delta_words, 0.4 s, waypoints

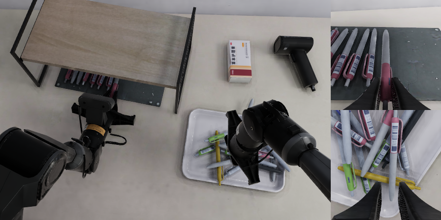R 163 785 199, -6 100 1, 24 2 -97, 19. L -144 841 375, 20 38 90, 98 0 -22, 12. Camera 877, 0 93 37, 100 0 0

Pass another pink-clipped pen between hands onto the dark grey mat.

R right 5 down 7 near 3 tipnear 1 tipright 1 open 1 L left 1 away 1 tipaway 0 close 12
